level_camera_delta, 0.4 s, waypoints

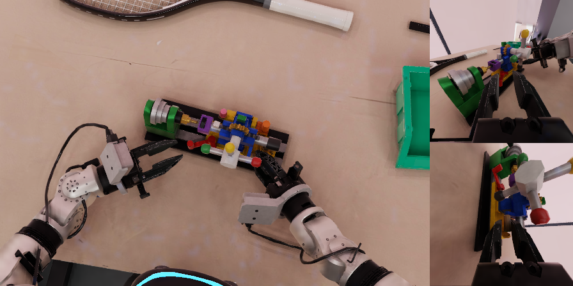R 75 879 225, -50 33 80, 14 -88 45, 14. L -68 851 232, 92 -4 39, 39 -2 -92, 23. Camera 936, 0 96 28, 100 0 0

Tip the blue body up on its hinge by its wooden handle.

R500499503500500499499 L500500500500500500501
